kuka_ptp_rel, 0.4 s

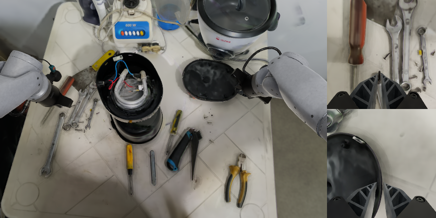R joints -22 -54 -16 -53 153 29 -27, 534 -220 53, 24 23 -94, -45 -83 -32, 9. L joints 36 -31 -4 -75 -86 53 6, 414 351 52, 11 -3 -99, -24 -97 0, 4. Camera 102 -21 909, 37 4 -93, 12 -99 0

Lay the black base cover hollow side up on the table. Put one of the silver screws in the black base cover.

R: PTP_REL {A1 -0.07, A2 -0.19, A3 -0.02, A4 0.37, A5 -0.02, A6 0.16, A7 0.10}
R: GRIP(0.0)
L: PTP_REL {A1 -0.22, A2 -0.09, A3 0.44, A4 0.22, A5 -0.05, A6 -0.16, A7 -0.20}
L: GRIP(0.0)
